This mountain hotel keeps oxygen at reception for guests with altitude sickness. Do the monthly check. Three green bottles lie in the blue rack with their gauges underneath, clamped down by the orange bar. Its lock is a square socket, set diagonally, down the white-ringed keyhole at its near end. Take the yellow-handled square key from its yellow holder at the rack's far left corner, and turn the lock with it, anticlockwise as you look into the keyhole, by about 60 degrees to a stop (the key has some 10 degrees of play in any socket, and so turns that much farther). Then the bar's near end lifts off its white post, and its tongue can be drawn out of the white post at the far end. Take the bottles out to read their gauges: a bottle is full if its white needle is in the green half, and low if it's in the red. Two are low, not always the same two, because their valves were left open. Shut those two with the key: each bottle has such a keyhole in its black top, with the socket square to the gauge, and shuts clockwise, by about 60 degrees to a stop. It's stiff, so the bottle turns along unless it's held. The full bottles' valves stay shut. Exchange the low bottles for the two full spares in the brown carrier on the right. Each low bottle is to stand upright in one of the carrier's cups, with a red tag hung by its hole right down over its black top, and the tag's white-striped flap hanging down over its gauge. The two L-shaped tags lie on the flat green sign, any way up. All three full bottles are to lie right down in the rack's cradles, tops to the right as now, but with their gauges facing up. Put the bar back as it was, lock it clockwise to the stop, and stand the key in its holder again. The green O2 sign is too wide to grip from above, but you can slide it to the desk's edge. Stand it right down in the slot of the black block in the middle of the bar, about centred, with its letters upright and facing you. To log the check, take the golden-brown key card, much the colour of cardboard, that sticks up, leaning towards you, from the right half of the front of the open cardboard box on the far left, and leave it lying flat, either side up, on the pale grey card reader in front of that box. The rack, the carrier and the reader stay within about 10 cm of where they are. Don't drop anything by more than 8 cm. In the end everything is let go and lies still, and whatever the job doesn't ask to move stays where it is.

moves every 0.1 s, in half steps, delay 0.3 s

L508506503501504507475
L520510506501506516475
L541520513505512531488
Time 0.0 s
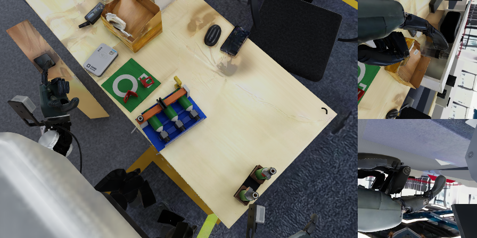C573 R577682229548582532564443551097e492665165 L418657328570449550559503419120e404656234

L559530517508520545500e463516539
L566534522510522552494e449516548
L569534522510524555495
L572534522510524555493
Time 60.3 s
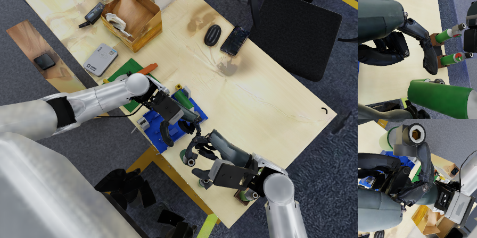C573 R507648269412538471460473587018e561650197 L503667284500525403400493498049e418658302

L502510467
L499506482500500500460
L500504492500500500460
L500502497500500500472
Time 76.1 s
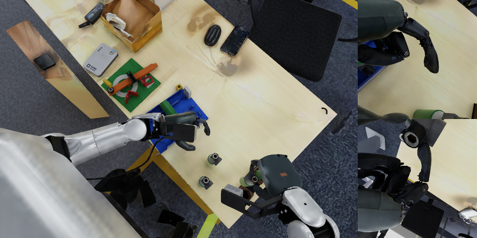C573 R549672266495600499480499598019e573641180 L513686296563546438429501429054e412665278

R416460603513502507490 L443444570504506501500
R405468591513498516490 L459460552504502501496
R395470581513494521490 L474476534
R392476570513490524490 L490488513
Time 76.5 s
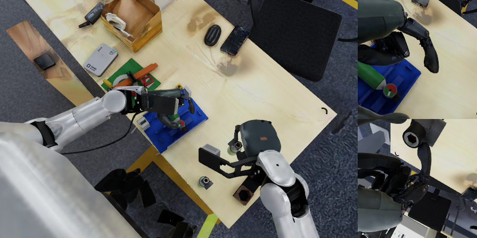C573 R536665288495600507486493599019e564645200 L500674310559548435426501433054e403664287

R393476566514488526490 L496496507
R420482548510492518490e450504541
R446486531507494513490e464502527
R472494514504496507490
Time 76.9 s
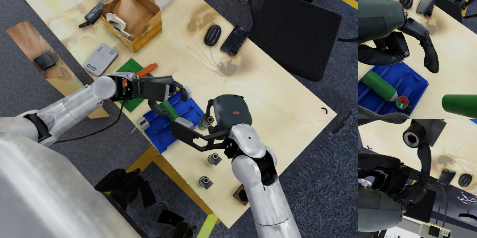C573 R516661303478596515484482597019e554646213 L497671314559549436426501433054e400663291

R490500504
hold
hold
hold
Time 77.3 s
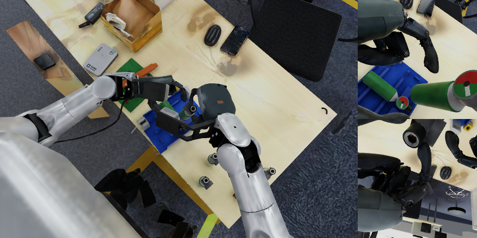C573 R510659307473595517483478596019e549646218 L497671314559549436426501433054e400663291

hold
L514504500500500497500
L527508502501498496500
L540516492500496497500
L543520483500496497500
L534518478
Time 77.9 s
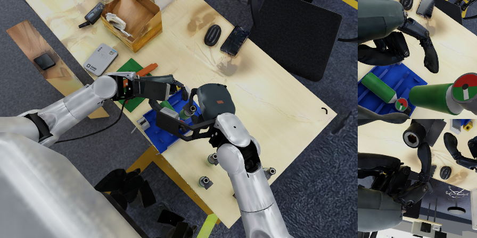C573 R510659307473595517482477596019e549646218 L499672315560549437427503432054e402663291

L526516478
L514510486499500499460
L504502493499500499460
L501500499500500500472
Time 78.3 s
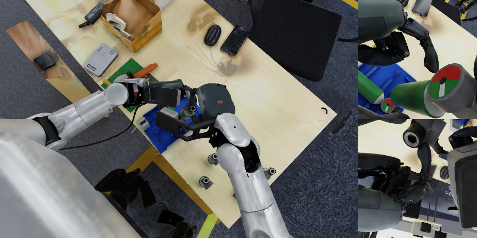C573 R509659307473595517482477596019e549646218 L506676312562549438428504430054e407664289

L501500499500500500472
L501500499500500500472
hold
hold
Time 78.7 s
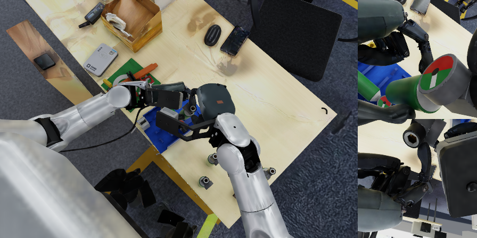C573 R509659307473595517482477596019e549646218 L507676311562548438428504431033e408664288

hold
hold
R500500500500500500525
R500498500500500500525
R500498500500500500515
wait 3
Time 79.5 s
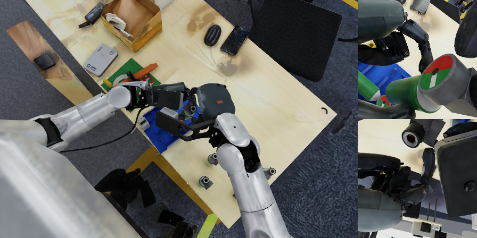C573 R509659307473595517482477596034e549646218 L507676311562548438428504430033e408664288

hold
R506484497 L492508500507502507490
R509468494 L486516500515502513490
R526456486500504503500 L472530503531502526490
R540452478499506504500 L459544501542504537490
R568496458496514513500 L453548501546506541490
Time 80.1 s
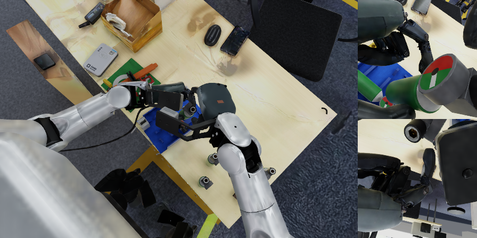C573 R510656306472595517482477596034e550646217 L506677311559554441428504431033e406663289

R590538443496520521500 L452548500548504543490
R602568433491524525500 L452548500549504544490
R602568430491524528500 L453550498549506544490
R601568429491524528500 L453550498549506544490
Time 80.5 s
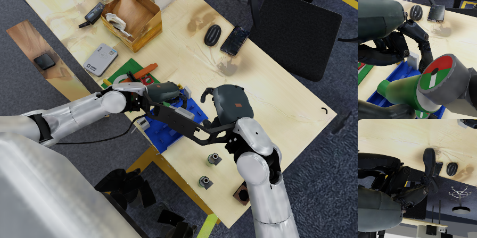C573 R522652299464591519493477597034e554648209 L497687312537586464425505434033e401662292

R601570429490524527500 L456548498548506543490e503508477
R599568430490524527500 L459546498545504540490e509512466
R598568429490524527500 L463548491538502536490
R598566429491524525505 L475550494524502524490
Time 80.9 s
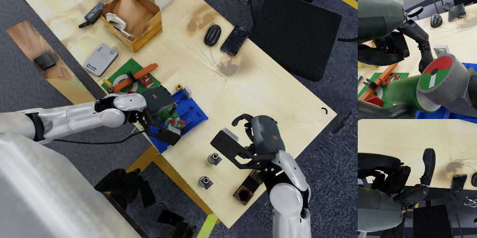C573 R542663286449583523514481597034e559653190 L487698314504600500421503439033e398662293

R598566429491524525505 L487550496510502513490
R595562431491524525500 L496528501504500504490e506510466
R590560434491522525500 L500508500e507510462
R567544451493516518500 L497504494
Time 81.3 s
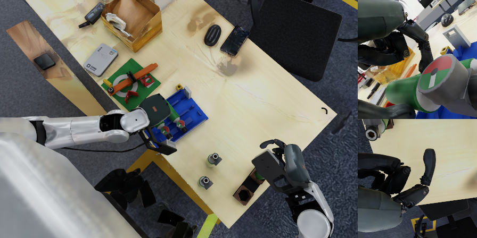C573 R564676271436571531535491593036e561654176 L481708313486597520420501440033e400663288

R543530466494512511500
R518514485497506506500
R507508493
hold
